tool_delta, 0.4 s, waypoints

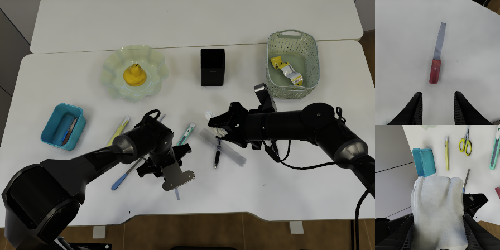R 42 654 285, -84 51 21, 43 85 -31, 37. L -89 814 231, 3 100 -7, -89 0 -45, 26. Camera 887, -4 91 41, 100 5 0

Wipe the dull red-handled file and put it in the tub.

R500500500500500500463 L496498565497492517501
